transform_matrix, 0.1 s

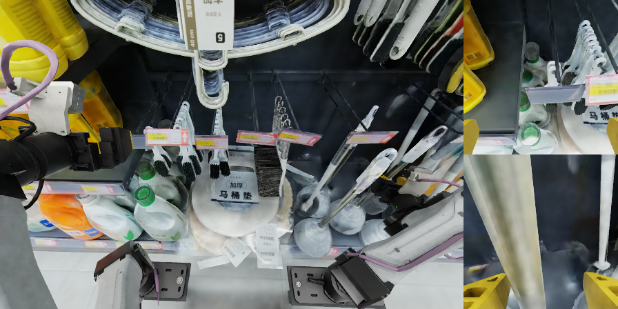R 289 -479 328, 95 -19 -23, -20 -98 -2, 55. L 193 274 598, 84 -2 -55, -1 -100 1, 94. Camera -58 6 862, 63 3 -77, 3 -100 -1
right matrix: 0.221 -0.199 0.955 0.289 -0.063 -0.980 -0.189 -0.479 0.973 -0.019 -0.229 0.328; gripper: 0.055
left matrix: 0.547 -0.009 0.837 0.193 0.006 -1.000 -0.015 0.274 0.837 0.014 -0.547 0.598; gripper: 0.094

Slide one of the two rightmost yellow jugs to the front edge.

right matrix: 0.220 -0.190 0.957 0.288 -0.064 -0.982 -0.180 -0.478 0.973 -0.021 -0.228 0.330; gripper: 0.056
left matrix: 0.547 -0.010 0.837 0.193 0.006 -1.000 -0.016 0.274 0.837 0.013 -0.546 0.598
